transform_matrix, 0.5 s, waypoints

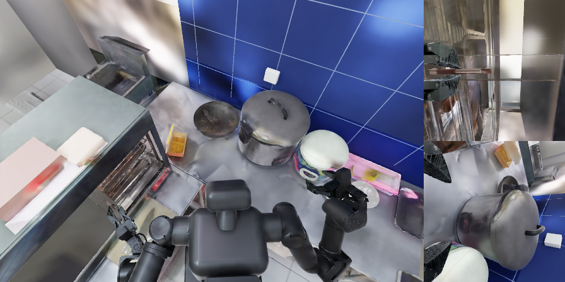R 272 -439 409, 76 32 -57, 39 -92 2, 95. L 166 539 345, 76 65 0, 65 -76 0, 11. Camera -171 39 1419, 55 0 -84, -3 -100 -2
right matrix: 0.518 0.394 0.760 0.272 0.237 -0.919 0.315 -0.439 0.822 0.016 -0.569 0.409; gripper: 0.095
left matrix: -0.001 0.651 0.759 0.166 0.003 -0.759 0.651 0.539 1.000 0.003 -0.002 0.345; gripper: 0.011

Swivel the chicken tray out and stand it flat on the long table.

left matrix: -0.054 0.657 0.752 0.169 -0.159 -0.749 0.643 0.502 0.986 -0.085 0.145 0.332; gripper: 0.026
